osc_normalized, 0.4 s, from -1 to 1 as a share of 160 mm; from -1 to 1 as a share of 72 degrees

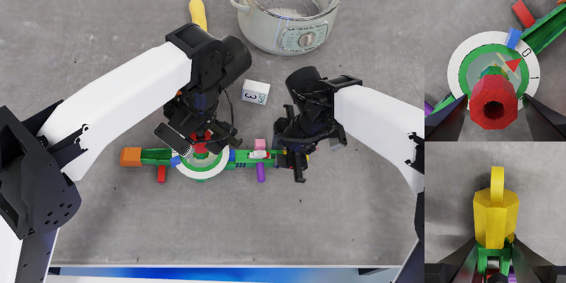R 327 -137 25, -2 26 -97, -100 -4 1, 30. L 323 21 109, 1 0 -100, 62 79 1, 54. Camera 4 -1 706, 46 0 -89, 3 -100 2

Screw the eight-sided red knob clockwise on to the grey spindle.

[0.000, 0.000, 0.000, 0.000, 0.000, 0.000, 1.00, 0.000, 0.003, 0.005, -0.005, 0.002, 0.603, -0.25]
